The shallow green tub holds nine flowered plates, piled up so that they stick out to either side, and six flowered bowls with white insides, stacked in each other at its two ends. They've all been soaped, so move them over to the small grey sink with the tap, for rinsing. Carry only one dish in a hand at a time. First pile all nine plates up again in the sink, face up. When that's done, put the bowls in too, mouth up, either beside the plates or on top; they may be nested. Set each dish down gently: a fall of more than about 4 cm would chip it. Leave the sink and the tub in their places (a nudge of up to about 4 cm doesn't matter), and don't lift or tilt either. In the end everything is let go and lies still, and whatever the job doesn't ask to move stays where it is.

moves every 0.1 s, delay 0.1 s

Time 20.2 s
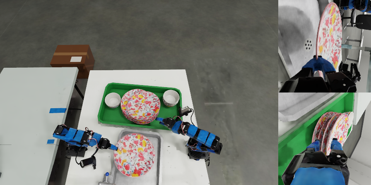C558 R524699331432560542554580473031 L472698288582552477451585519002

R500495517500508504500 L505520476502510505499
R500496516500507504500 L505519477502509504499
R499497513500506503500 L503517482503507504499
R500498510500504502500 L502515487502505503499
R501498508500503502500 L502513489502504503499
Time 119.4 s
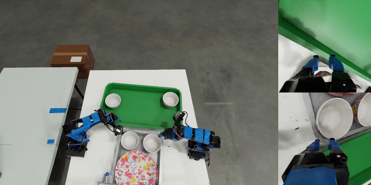C558 R530708312465593509586536464026 L464710337528594517424533444025

R509500521499513497500 L486503528499488503500
R509501524499515497500 L482504530499486503500
R509502522498514497500 L483504527499487502500
R509502522498513497500 L482505527498488503500
R510501524498514497500 L481505529498487503500
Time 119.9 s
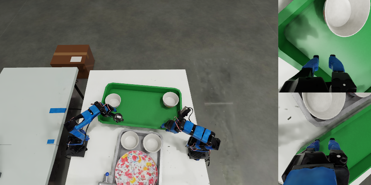C558 R533707323468593517575536445026 L457711350522595522437532429025

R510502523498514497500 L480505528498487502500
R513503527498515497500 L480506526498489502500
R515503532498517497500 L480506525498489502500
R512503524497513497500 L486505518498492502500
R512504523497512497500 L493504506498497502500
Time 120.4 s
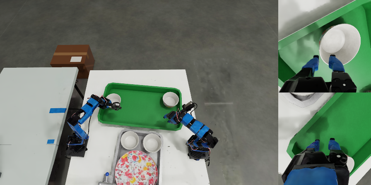C558 R538706335474594522561534429026 L449712363516595525452530418025

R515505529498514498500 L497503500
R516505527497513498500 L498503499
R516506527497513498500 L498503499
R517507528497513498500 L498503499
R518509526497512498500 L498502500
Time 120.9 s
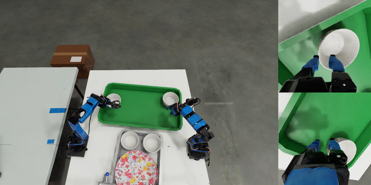C558 R545707351482595526543531415026 L448712364515596525453529417025

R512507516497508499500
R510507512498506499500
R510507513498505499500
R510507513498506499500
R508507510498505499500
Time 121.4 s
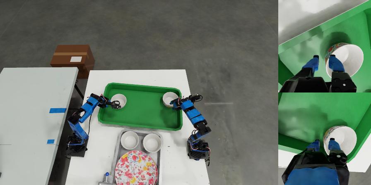C558 R549709358485595527534530411026 L448713363515596524453528417025

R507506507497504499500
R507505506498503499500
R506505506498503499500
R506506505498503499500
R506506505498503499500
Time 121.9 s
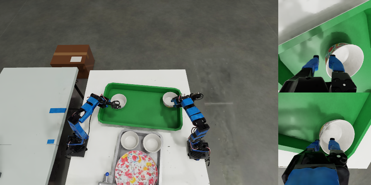C558 R552710362486595528529531409026 L448713364515596524453528417025

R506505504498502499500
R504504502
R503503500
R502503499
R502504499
